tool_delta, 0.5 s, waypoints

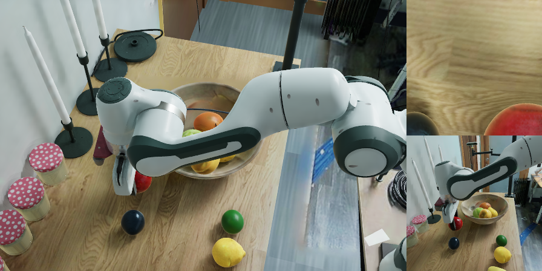R -177 1002 606, 0 100 1, 7 -1 100, 67. Camera 1087, 0 80 59, 100 0 0

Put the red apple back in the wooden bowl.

R468577395501500409460
